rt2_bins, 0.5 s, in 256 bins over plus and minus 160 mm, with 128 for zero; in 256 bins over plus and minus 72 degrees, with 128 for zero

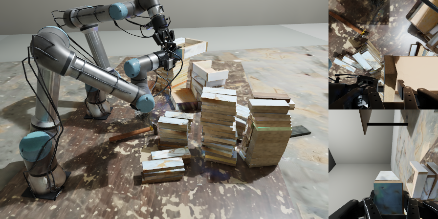R 527 199 457, 60 80 0, -1 0 -100, 55. L 474 233 464, 40 -30 -86, 59 81 -1, 43. Camera 613 -978 819, -12 85 -51, 99 14 0

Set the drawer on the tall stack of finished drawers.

0 128 128 128 128 128 128 194 128 128 128 128 128 128 254
